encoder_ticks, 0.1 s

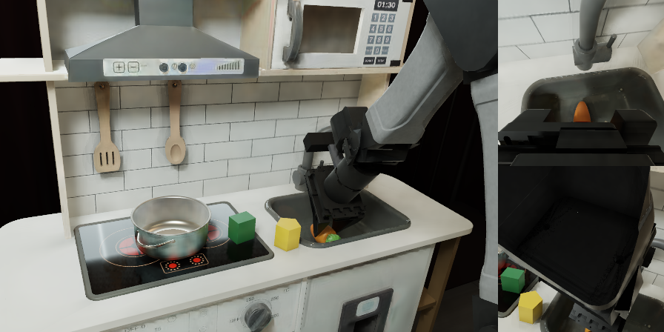R joints -14 115 60 3 -4 -4, 426 -98 -26, 61 -9 -79, -15 -99 -1, 34. Camera -115 347 387, 82 -42 -39, -43 -90 6
1888,3361,2731,2084,2006,2000,34

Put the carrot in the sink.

1883,3365,2721,2109,1991,1982,0
